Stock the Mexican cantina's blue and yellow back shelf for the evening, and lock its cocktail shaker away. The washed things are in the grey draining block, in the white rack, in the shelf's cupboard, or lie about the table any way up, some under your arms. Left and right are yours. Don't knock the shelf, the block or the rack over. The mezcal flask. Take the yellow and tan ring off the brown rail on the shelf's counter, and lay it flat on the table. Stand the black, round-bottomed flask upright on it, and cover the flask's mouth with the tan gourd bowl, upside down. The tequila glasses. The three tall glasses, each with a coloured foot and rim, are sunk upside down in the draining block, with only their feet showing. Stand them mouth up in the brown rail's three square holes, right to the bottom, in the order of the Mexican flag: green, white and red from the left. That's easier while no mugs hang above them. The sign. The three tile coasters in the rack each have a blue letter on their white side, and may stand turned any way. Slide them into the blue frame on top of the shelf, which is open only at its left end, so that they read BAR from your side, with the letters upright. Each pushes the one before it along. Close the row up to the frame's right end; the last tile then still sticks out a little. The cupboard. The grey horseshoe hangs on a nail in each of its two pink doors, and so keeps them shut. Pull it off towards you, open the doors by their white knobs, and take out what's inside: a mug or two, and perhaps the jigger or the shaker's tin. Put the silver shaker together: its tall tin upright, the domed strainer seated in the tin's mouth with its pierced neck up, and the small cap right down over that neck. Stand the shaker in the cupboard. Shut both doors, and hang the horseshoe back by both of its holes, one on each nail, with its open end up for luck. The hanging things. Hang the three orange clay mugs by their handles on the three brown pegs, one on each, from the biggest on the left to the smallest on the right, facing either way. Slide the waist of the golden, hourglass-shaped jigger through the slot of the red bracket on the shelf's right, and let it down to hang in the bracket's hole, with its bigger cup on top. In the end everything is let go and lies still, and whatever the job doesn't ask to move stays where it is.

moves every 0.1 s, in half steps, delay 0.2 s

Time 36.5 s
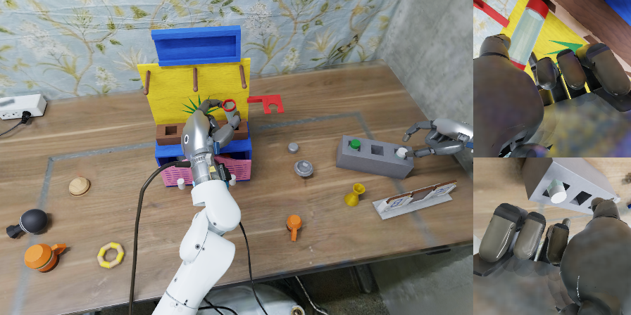C555 R614664380445583505479492403041e623607263 L492632383560531574422500563028e454642236

R520502511506502493500
R519502506506500493500
R519502506505500495500
R519502508505502495500
R517502508503502495500
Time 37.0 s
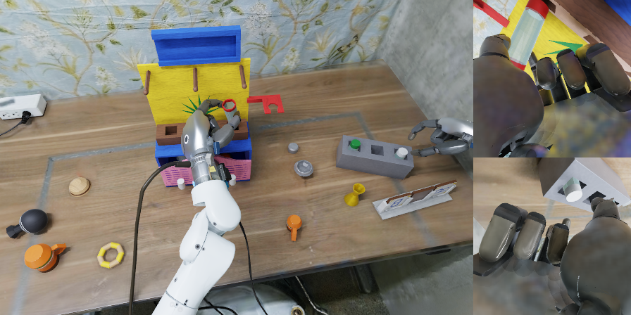C555 R619665382450586510478498402041e623606265 L492632383560531574422500563028e454642236

R509500504
R506500501
R504500501
R504500501
R504500501
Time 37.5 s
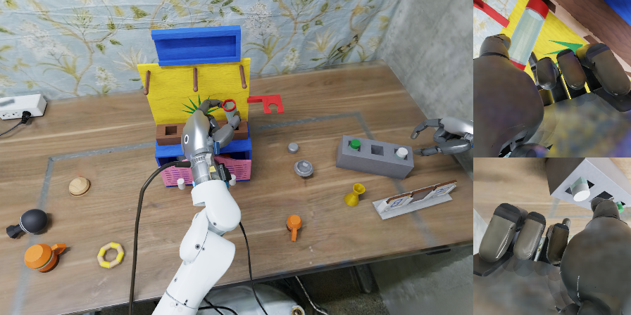C555 R620665383451587511478500402041e622606266 L492632383560531574422500563028e454642236

R504500501
R504500501
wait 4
L498502500502500502490
L497504497503500505490
L497508497
L498512498
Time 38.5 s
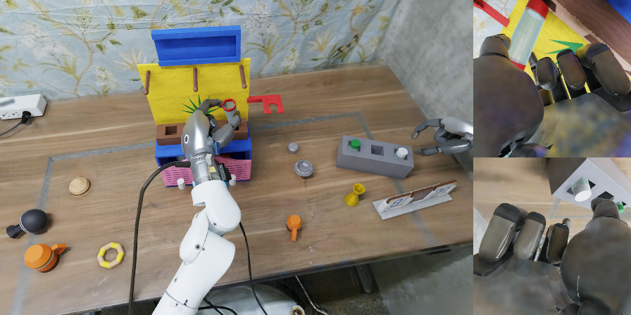C555 R621665383451587511478500403041e622606266 L491632383559530575422498563028e453642236

L497512495
L492512490
L495510495495500503490
L500510502490500506490
L505508505488500509490
